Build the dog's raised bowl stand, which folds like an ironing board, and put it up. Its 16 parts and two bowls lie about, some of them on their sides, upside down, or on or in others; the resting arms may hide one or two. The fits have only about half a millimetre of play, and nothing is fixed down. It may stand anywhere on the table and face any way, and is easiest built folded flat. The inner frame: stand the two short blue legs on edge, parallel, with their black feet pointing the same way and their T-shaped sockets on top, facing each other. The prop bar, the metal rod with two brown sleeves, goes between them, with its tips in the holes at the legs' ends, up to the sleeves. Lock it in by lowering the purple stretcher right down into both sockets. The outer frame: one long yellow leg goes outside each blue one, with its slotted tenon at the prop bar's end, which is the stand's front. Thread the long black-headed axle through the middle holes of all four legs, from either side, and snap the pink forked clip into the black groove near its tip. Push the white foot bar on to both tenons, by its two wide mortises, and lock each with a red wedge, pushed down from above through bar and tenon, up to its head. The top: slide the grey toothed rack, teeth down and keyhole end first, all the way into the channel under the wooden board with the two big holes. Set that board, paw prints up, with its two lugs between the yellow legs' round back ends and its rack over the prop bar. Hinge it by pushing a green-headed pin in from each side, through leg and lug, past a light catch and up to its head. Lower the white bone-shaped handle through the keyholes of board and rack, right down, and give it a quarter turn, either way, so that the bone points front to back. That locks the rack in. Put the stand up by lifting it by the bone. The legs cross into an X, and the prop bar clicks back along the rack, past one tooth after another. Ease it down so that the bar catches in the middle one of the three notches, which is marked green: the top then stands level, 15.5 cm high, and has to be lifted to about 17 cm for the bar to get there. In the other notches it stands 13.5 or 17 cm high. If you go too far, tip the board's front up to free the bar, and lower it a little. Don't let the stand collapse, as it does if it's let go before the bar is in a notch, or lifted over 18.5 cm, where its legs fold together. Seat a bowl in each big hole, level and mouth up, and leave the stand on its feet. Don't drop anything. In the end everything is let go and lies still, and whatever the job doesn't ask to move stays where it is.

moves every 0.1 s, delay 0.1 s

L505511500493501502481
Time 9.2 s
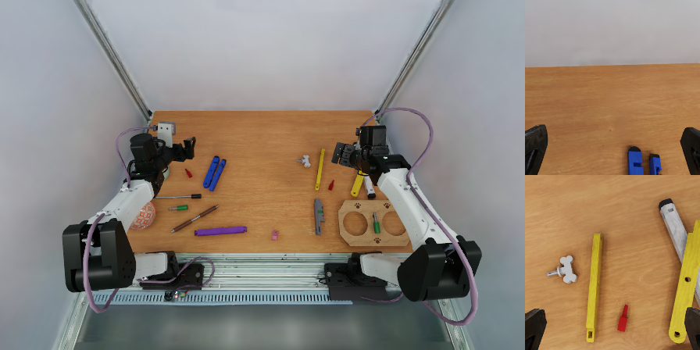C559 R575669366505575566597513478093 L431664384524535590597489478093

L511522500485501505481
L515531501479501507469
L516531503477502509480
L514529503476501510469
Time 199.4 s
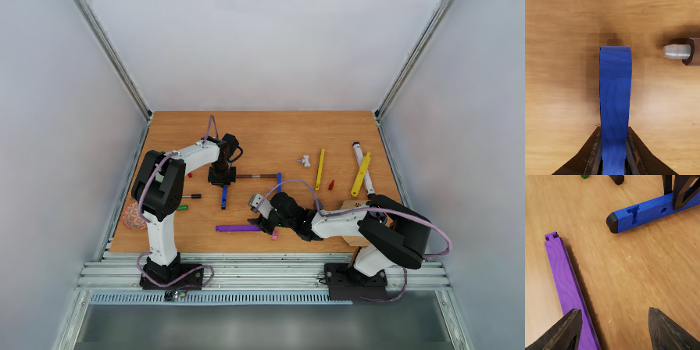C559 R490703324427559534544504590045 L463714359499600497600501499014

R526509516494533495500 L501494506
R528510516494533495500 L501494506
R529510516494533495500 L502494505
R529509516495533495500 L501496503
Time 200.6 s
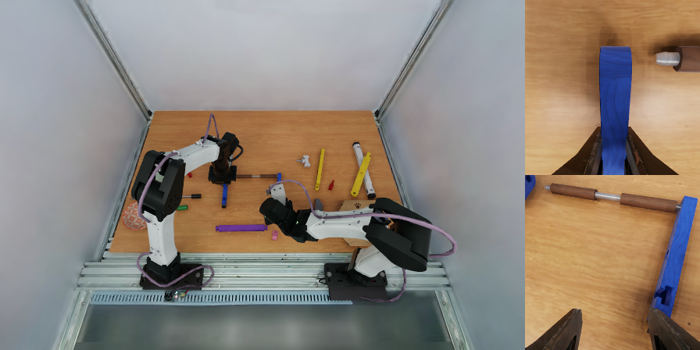C559 R509704338479568570597507522045 L464713360500600498600500499014

R520506508498519493500 L500498500
R518505507499516493500
R518505507499515493500
R517505508499516493500
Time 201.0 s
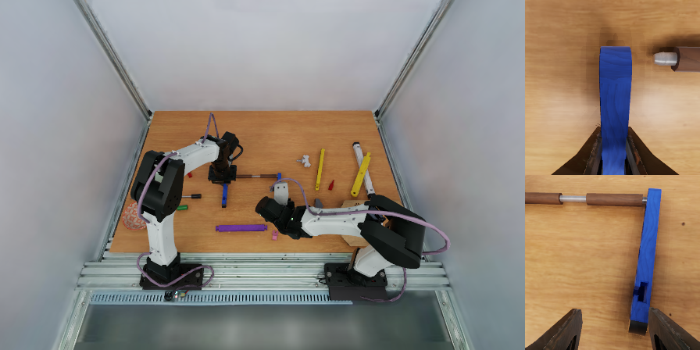C559 R512705339490570571599506508045 L464713361500600499600500499014

R517504508499516493500
R517504508499515493500
R517504506500512493500
R515503505500509493500
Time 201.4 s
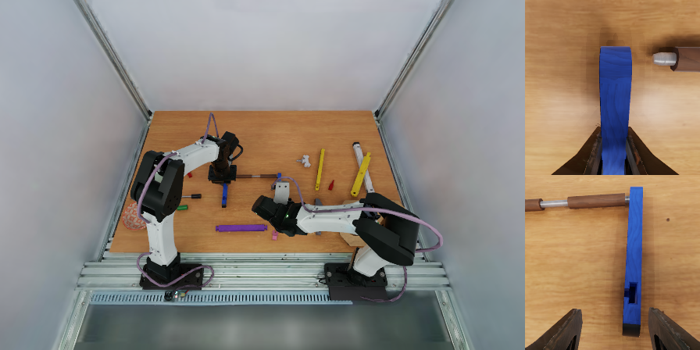C559 R513705340497571570600506499045 L464713361500600499600500499014

R513503504500506493500
R510502505500505493500
R509502505501504494500
R508501505501504494500
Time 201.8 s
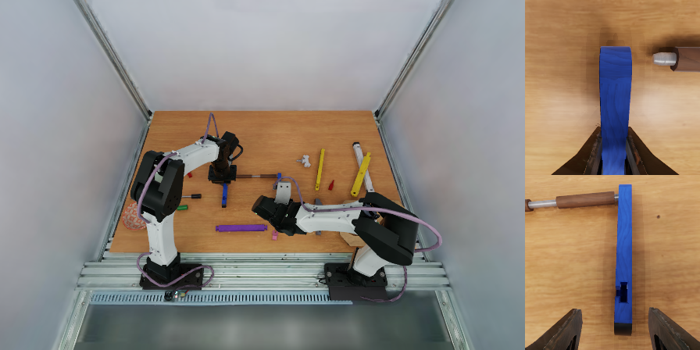C559 R515705340500572570600505495045 L464713361500600499600500499014

R508502504501503494500
R506501503500502496500
R504500501
R502500500
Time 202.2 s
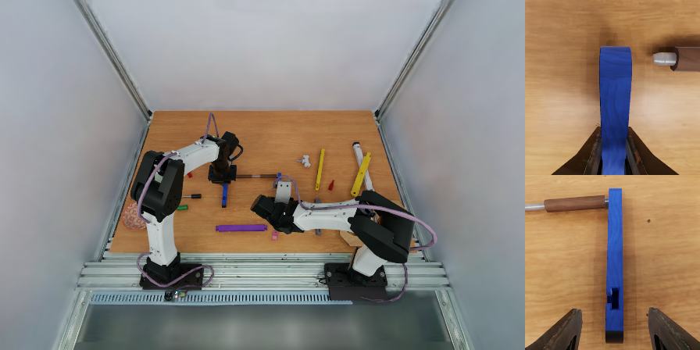C559 R517706341505571570600500492045 L464713361500600499600500499014

hold
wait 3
R498508508501500500500
R498515514
R498517517
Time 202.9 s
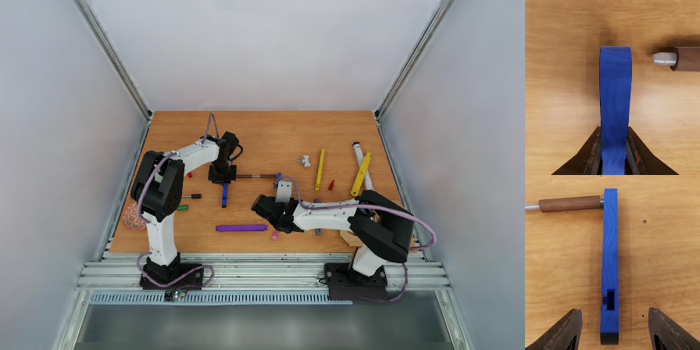C559 R518707342507571570600499491045 L464713361500600499600500499014

R497516517
R494511515502498502500
R493510513501497502500
R494510510501497502500
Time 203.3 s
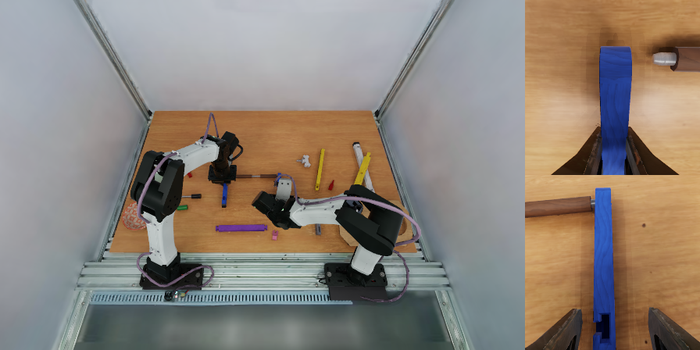C559 R518712347509571570599499488045 L464713361500600499600500499014

R494509509500497502500
R494508507500497502500
R495509507499497501500
R495510506499496501500
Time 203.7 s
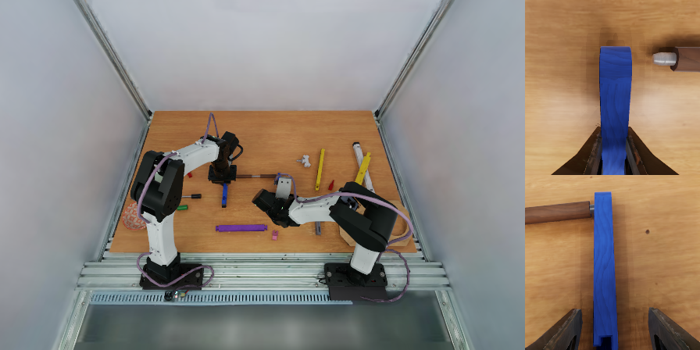C559 R519714349509570571599499488045 L464713361500600499600500499014

R494510507499496501500
R493507505499496502500
R493505502499496502500
R492503501499496502500
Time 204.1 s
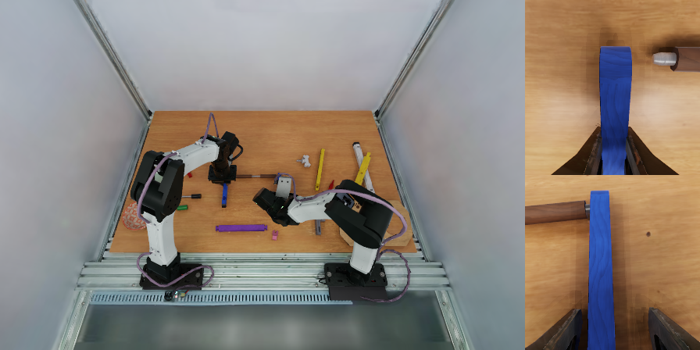C559 R519715351510570571599498488045 L464713361500600499600500499014

R493503500499496502500
R493503500498496502500
R494503499498496502500
R495503499498497501500
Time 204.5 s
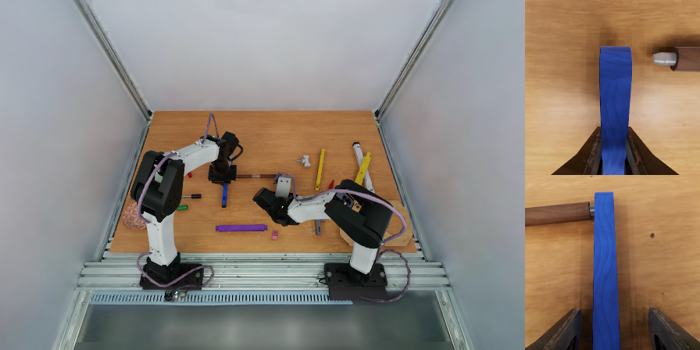C559 R518715351508570571599499489045 L464713361500600499600500499014

R497503499
R499502499
hold
hold
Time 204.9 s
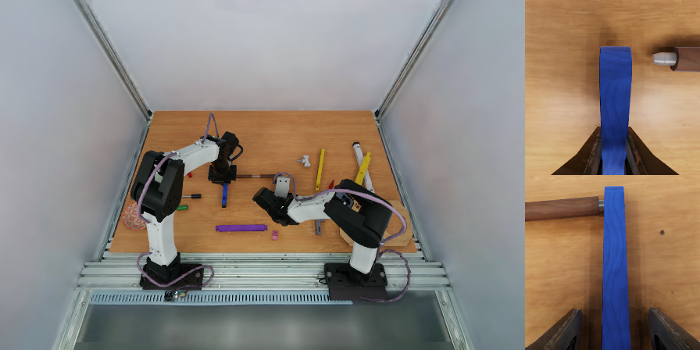C559 R517716351506571570600500491045 L464713361500600499600500499014

hold
hold
R501500500501500500460
R501500500501500500460
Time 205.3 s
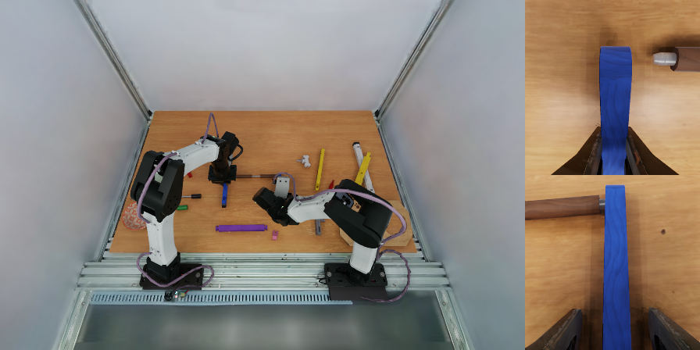C559 R517716351506571570600500491029 L464713361500600499600500499014

R501500500501500500472
R502500500500500500488
R502501500500500500488
R502501500500500500488
R503500499500497500490 L502503500
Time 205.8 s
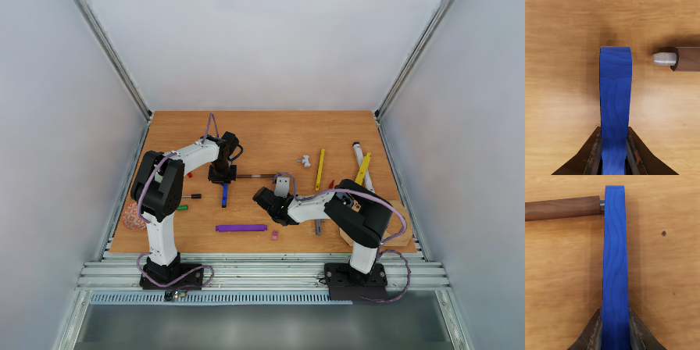C559 R517716351506571570600501491014 L464713361500600499600500499014

R504500498499493499490 L504506501
R504500498499494499490 L506508501
R504500498498496499490 L508511502
R504500497498498499490 L510511502
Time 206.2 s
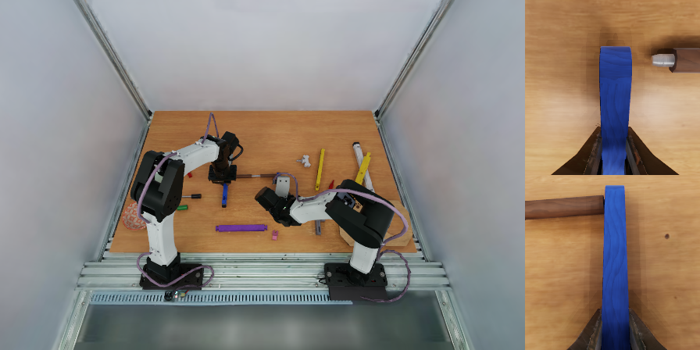C559 R517716352503570571600501495014 L464713361500600499600500498014

R504500497 L511510501
R504500497 L512510501
R504500496 L512508502
R504500497 L513506504
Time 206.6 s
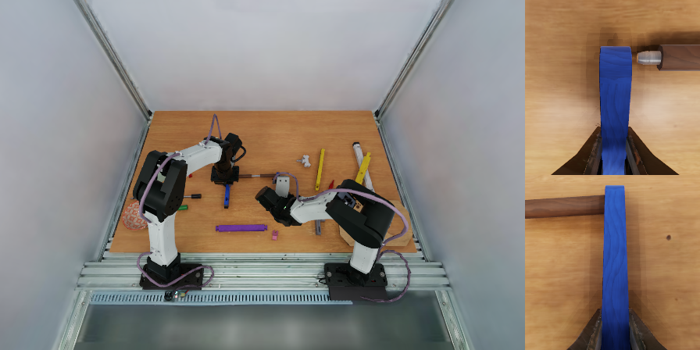C559 R517716352502571571600501496014 L467714360500600499600500498014

R504500497 L514505505
R502500498 L511504506
R502500498 L508505505
L506505504
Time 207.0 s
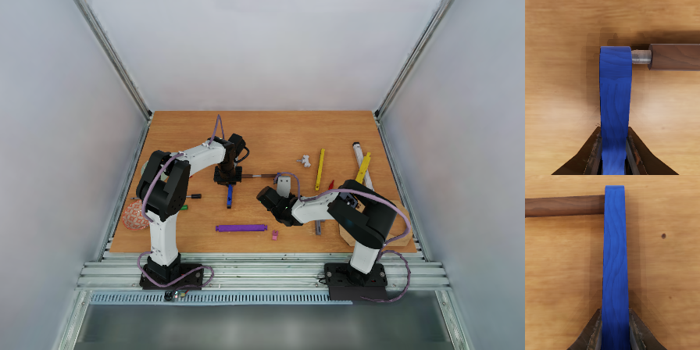C559 R518716351502571570600500496014 L469714360500600500600500498014

L506505504
L506505504
L506505504
L505504503
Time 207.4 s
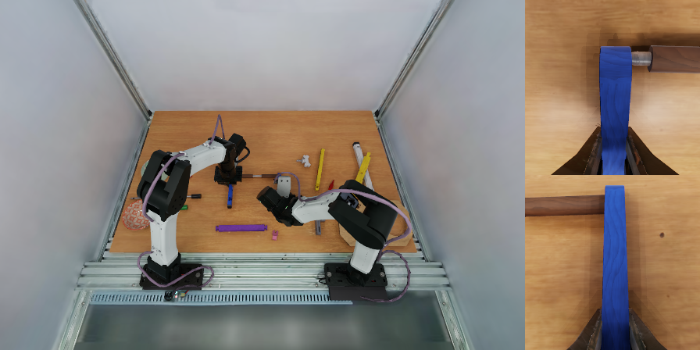C559 R518716351502571570600500497014 L469715361499600500600501499014

L504502501
L503500500
L502500500
L502500500
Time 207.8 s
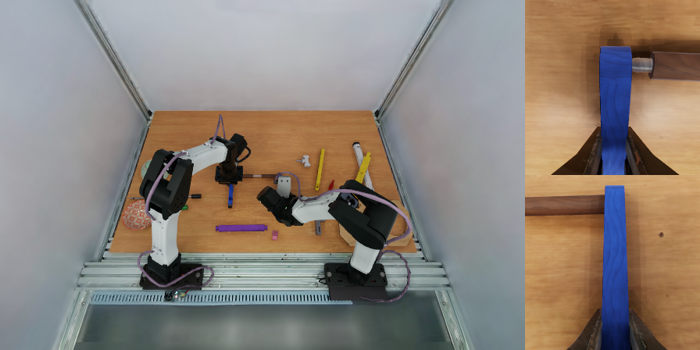C559 R518716351503571570600500497014 L469715361498600499600502499014

L502500500
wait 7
L495500499
L489499499
L484499498
L480498497
L481498496
R499499500500500502490 L479495496
R499498500500500503490 L478493496
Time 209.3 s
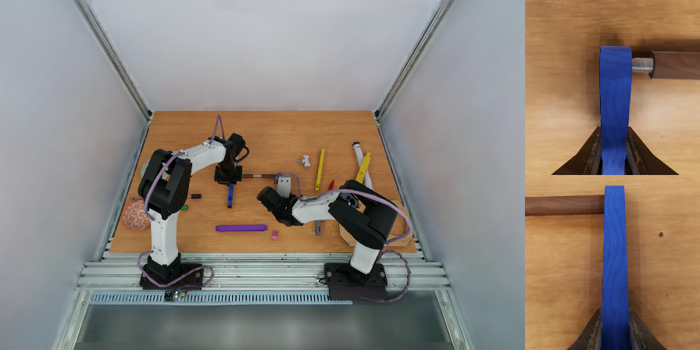C559 R518716351503571570600500497014 L469715361502600499600498498014

R499497500500499505490 L476491496
R498496500500499505490 L476490495
R498494501500500507490 L479490495
R498493503501500508490 L482490495
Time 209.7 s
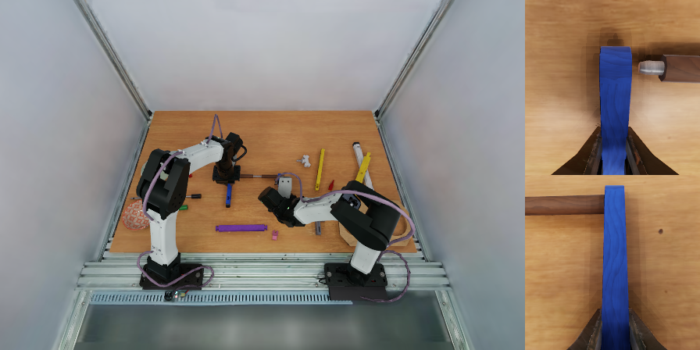C559 R518716350500572569600502497014 L467715362502600499600498498014

R497491503501500510490 L484490495
R497490504502501512490 L484490495
R496490505502501510490 L484490495
R495491506503501508490 L485491496
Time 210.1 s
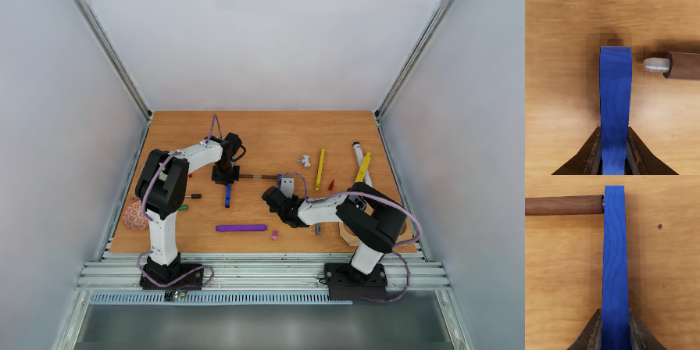C559 R519715349495573568600508498014 L466715361502600499600498498014

R495491507503502506490 L490494498
R495491507503502505490 L494499498
R495491507503502505490 L497503498
R495491507503502505490 L498504498
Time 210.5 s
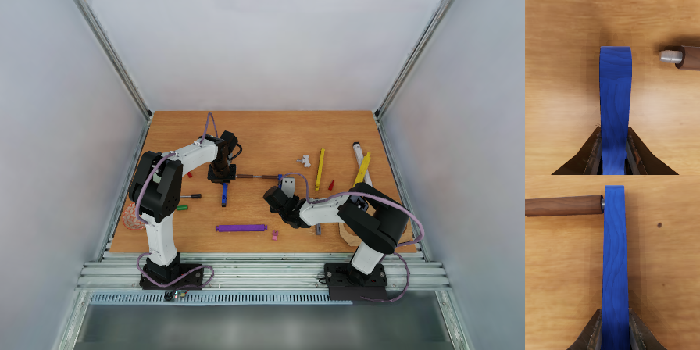C559 R519715349494573568600510498014 L463712361501600500600499499014

R495491507503501504490 L500503499
R496492507503501504490 L500503500
R496492506503501503490 L501502500
R497493505503501502490 L501502500
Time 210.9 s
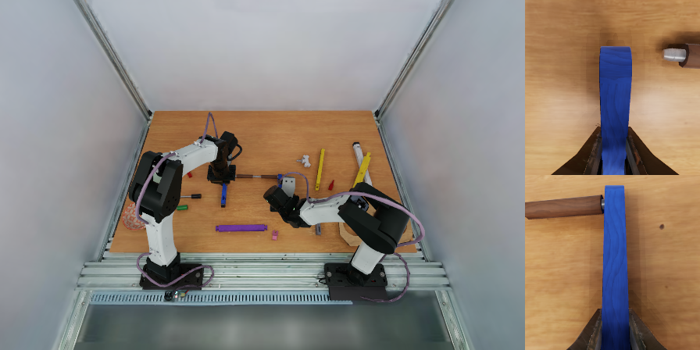C559 R518714350493572569599513498014 L463712361500600500600500498014

R498495504 L501502500
R498496503 L501502500
R499497502 L501502500
R500498502 L501502500
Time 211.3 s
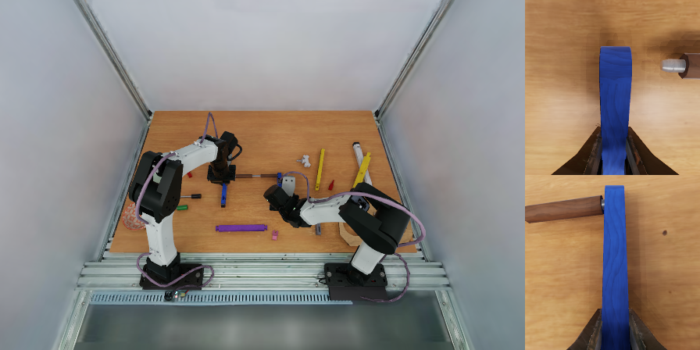C559 R518714350492572569599514498014 L463712361500600500600500498014

R500498502 L501502500
R500498502 L501502500
R500498502 L501502500
R500498501 L501502500
R499498501 L501502500
R499499501
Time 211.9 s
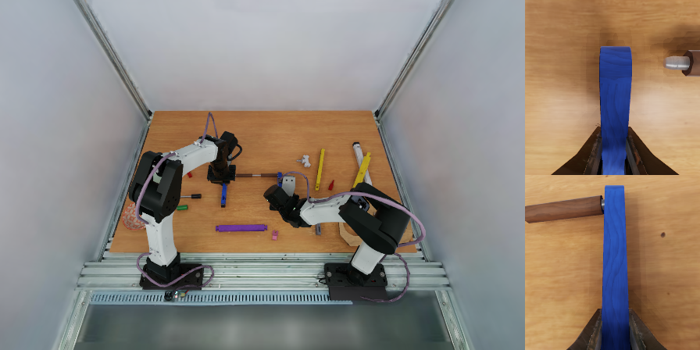C559 R518714350492571570599514497014 L463712361500600500600500498014

R498499501
hold
hold
hold
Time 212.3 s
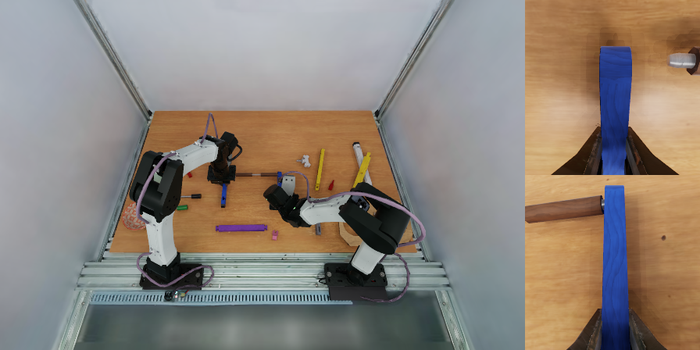C559 R518713351492571570599514497014 L463713361500600499600500498014

hold
R501502499
R501502499 L503498503
L505496505
L507495507
L508493508
L510493506
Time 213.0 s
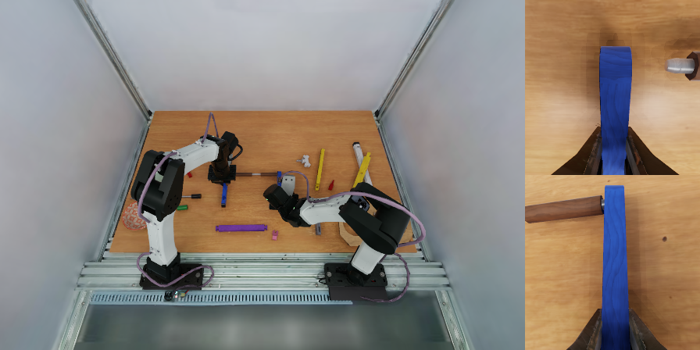C559 R518713351492571570599514497014 L464713362500600499600500498014

L511494502
L510495501
L507495501
L505495501
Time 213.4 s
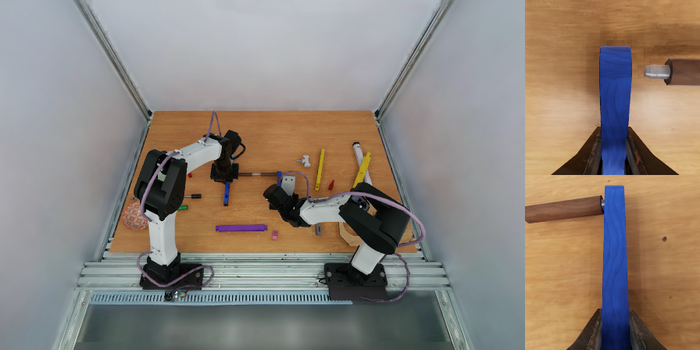C559 R518713351492571570599514497014 L466712362500600499600500498014

L503495502
L503495502
L503495502
L503496502
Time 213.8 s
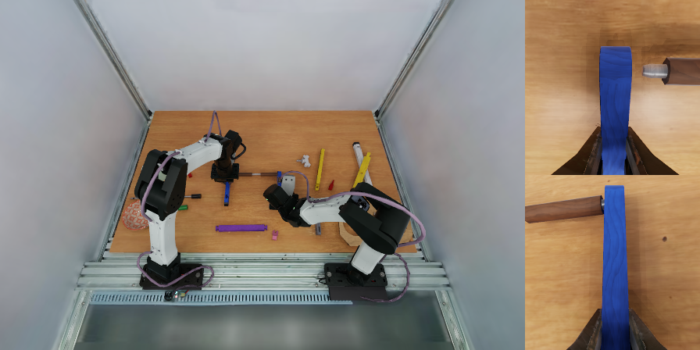C559 R518713351492571570599514497014 L466712362500600499600500498014

L503496502
L502498500
hold
hold
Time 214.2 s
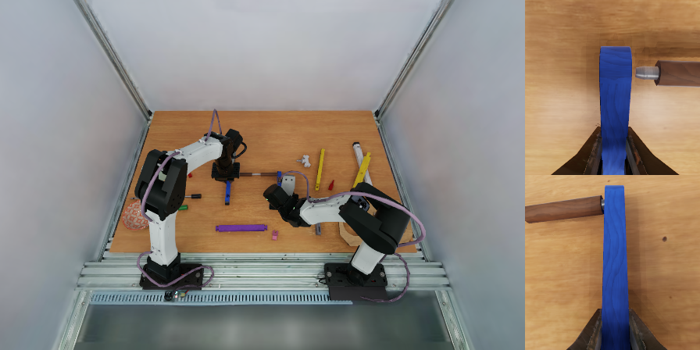C559 R518713351492571570599514497014 L467711363500600500600500499014

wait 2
L501500500
L502500500
L503500500
L504500501
L504500501
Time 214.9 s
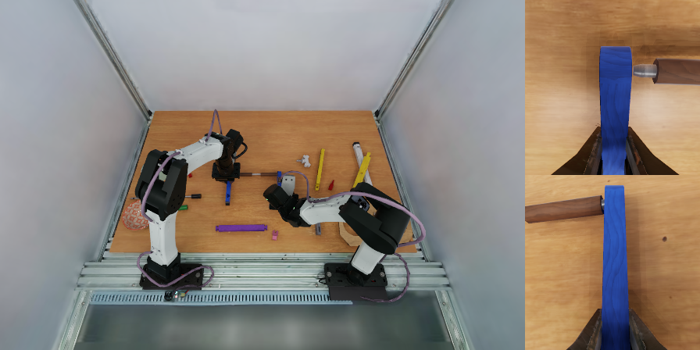C559 R518713351492571570599514497014 L467711362500600499600500499014

L504500501
L503501500
L502502500
L502503500
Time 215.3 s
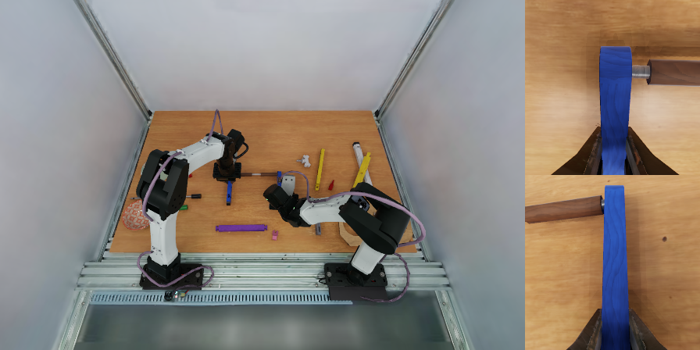C559 R518713351492571570599514497014 L468711362500600499600500499014

L503503500
L503504500
L503504500
L503505500
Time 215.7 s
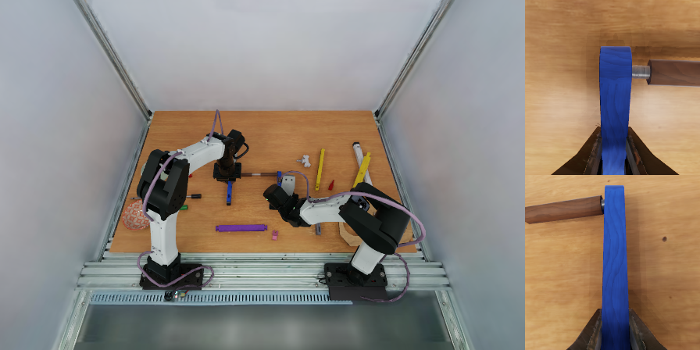C559 R518713351492571570599514497014 L468711362499600499600501499014

L503506500
L503506499
L503507498
L503507498
L503508498
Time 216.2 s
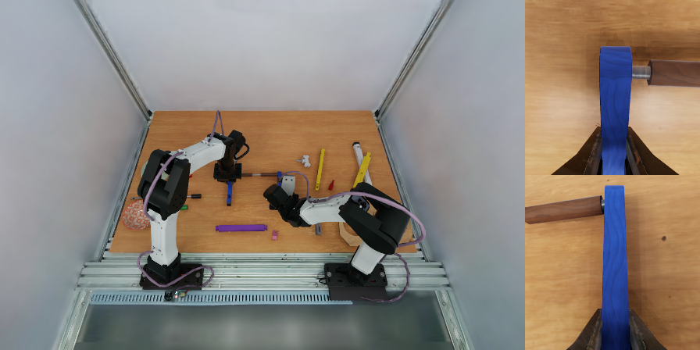C559 R518713351492571570599514497014 L468712362499600499600501499014

L503506499
L504504499
L505502500
L506500500
L508500501
L511500501
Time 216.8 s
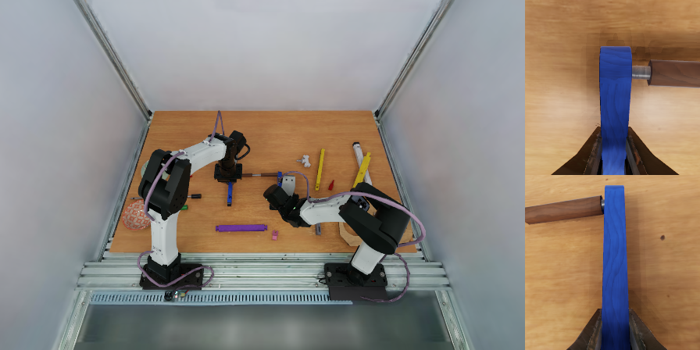C559 R518713351493571570599513497014 L469712362498600499600502500014

L511500502501501497490
L510500502501502497490
R498499500 L509499502501502497490
R498499500 L509499502501502497490
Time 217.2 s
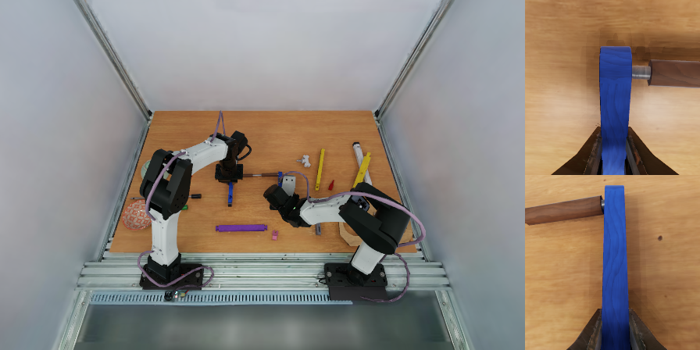C559 R519713351494571570599513496014 L469712361497600498600503500014

R498499500 L509499502501502497490
R498499500 L509499502501502497490
R497499500 L508499502501502497490
R497500500 L507499502501501497490
R497499499 L506500502501501497490
R497499499 L506500502501501497490
R497499499 L505500502501501497490
R497499500 L505500502
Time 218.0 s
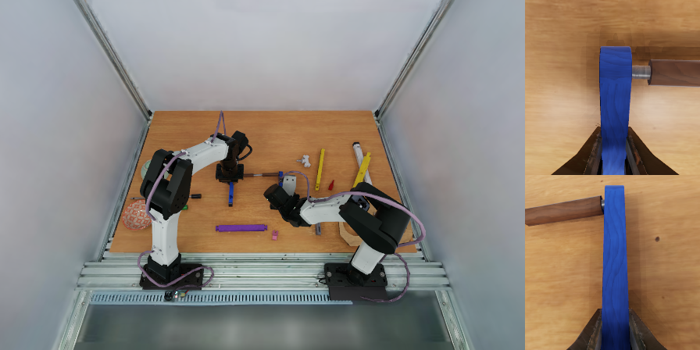C559 R519713351494571570599513495014 L470712362497600499600503499014

R497499500 L505500501
R497499500 L504500501
R497499500 L504500500
R497499500 L503500500
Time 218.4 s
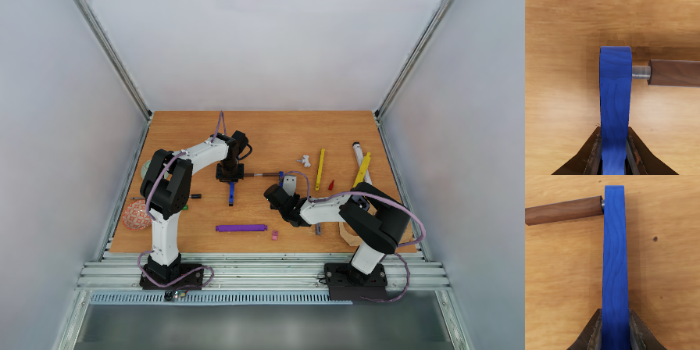C559 R519713351495571571599513495014 L470712362498600499600502500014

R496499500 L503500499
R496499500 L503500499
R496499500 L502500499
R496499500 L502500499
R496499500 L497500500
R496499500 L492500500
R496499500 L488499500
R496499500 L484499500
R496499500 L481497499
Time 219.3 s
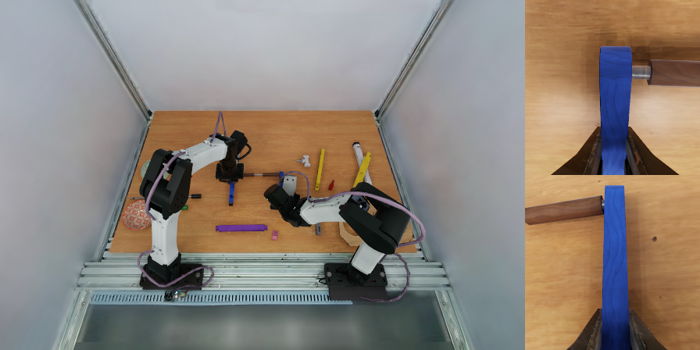C559 R519713351494571570599513495014 L470713363501600499600499498014

R497498501 L479496498
R498498501 L478494497500498503490
R499497502 L477492497501498504490
R500497503 L475491498501497504490
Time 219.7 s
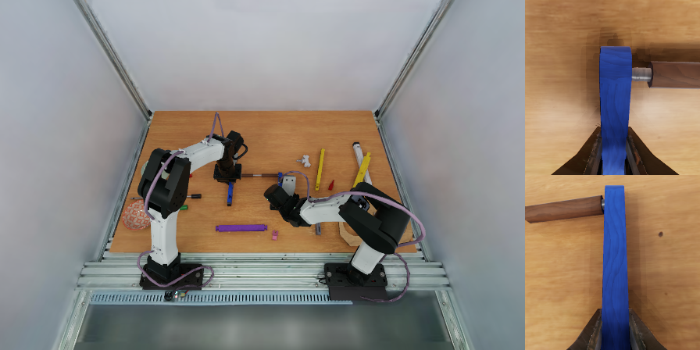C559 R518714351493572569599513497014 L469715363504600498600496497014

R500497503 L473490498501497505490
R501497502 L475491498501497505490
R502498502 L477492497500497506490
R503499501 L478493496500497506490
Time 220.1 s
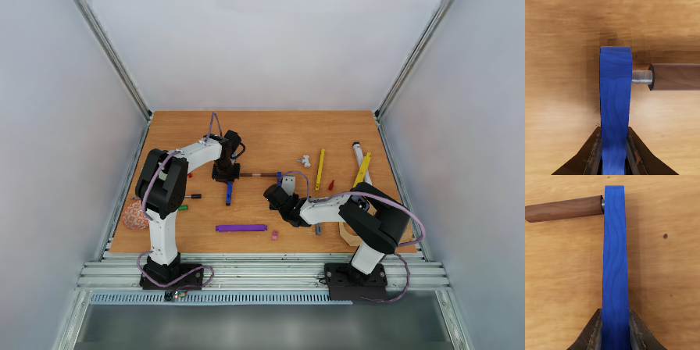C559 R518713351491571570599515497014 L468714363505600499600495496014

R503499501 L479493496500497507490
R503499501 L479493495500496507490
R503499501 L479493495500496507490
R503499501 L480493496500496506490
